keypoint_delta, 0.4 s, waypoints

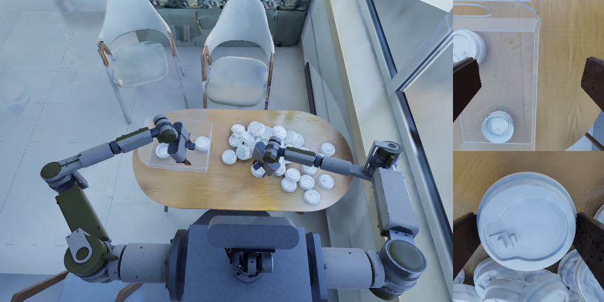R 154 1199 472, -10 100 0, -56 -6 83, 76. L -186 1069 494, 20 98 0, -8 2 -100, 84. Camera 1268, -1 90 43, 100 1 0

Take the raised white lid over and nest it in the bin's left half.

R529474499385483541422453458 L513510495568476496565476496
